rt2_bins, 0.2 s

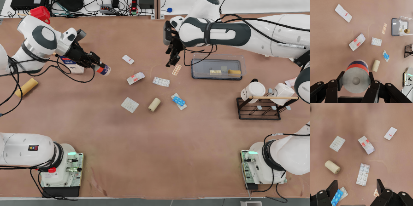R 467 -36 222, -11 42 -90, 99 -2 -12, 82. L 426 313 224, -8 -62 -78, -12 -77 62, 55. Camera -85 18 1038, 36 1 -93, 0 -100 -2

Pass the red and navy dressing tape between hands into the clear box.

0 126 144 132 132 125 127 20 131 119 133 120 129 131 214
